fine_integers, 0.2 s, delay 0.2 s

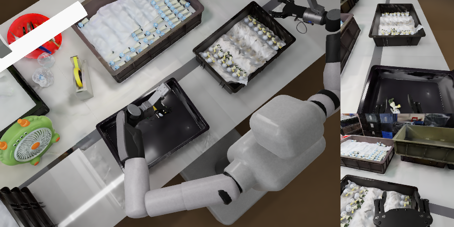R 439 -520 267, 88 22 -42, 24 -97 1, 70. L 422 140 139, 2 -67 -74, -100 -3 0, 53. Camera 105 368 1387, 21 -16 -96, -62 -78 0
43939,-51986,26659,-25290,-3175,-16096,7040,42162,14035,13900,18235,-17720,6996,5293

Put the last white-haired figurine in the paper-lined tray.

43939,-51989,26671,-25284,-3180,-16094,7040,42489,20584,13651,18081,-18004,6769,5440
